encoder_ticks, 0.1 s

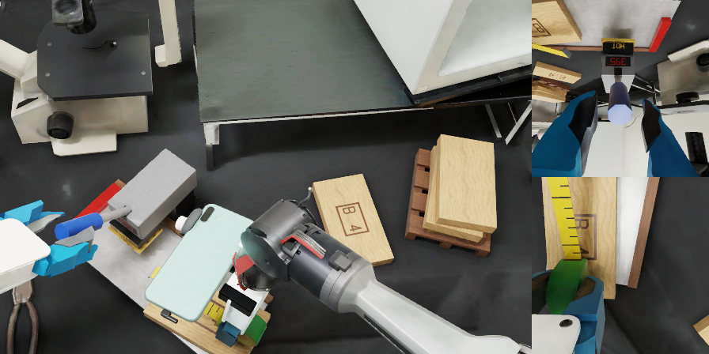R joints 41 97 -78 5 67 120, 255 -40 84, 10 14 -99, 81 -59 -1, 31. L joints 17 75 -67 -42 65 27, 376 166 205, 54 -52 -67, 70 72 0, 40. Camera 3 5 918, 50 -12 -85, -15 -99 6
2520,3146,1161,2103,2811,3412,31,2247,2901,1281,1574,2786,2352,40

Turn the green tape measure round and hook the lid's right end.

2521,3169,1162,2099,2802,3426,25,2247,2901,1281,1574,2786,2352,42
